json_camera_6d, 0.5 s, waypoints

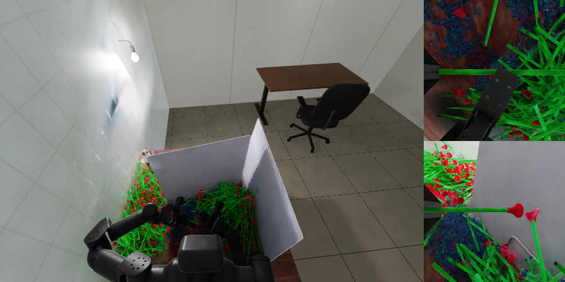R -93 466 1139, -61 -4 79, 63 58 52, 6. L -120 530 1080, 62 58 53, 78 -34 -53, 3. Camera 1338, -2 -69 -73
{"right": {"position": [-0.093, 0.466, 1.139], "rotation": [0.476, -0.817, 0.325, 0.631, 0.575, 0.521], "gripper": 0.006}, "left": {"position": [-0.120, 0.530, 1.080], "rotation": [0.125, -0.737, 0.665, 0.778, -0.343, -0.526], "gripper": 0.003}}

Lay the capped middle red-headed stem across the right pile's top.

{"right": {"position": [-0.094, 0.468, 1.138], "rotation": [0.474, -0.816, 0.331, 0.627, 0.577, 0.524], "gripper": 0.000}, "left": {"position": [-0.120, 0.529, 1.081], "rotation": [0.124, -0.739, 0.662, 0.778, -0.342, -0.527], "gripper": 0.017}}
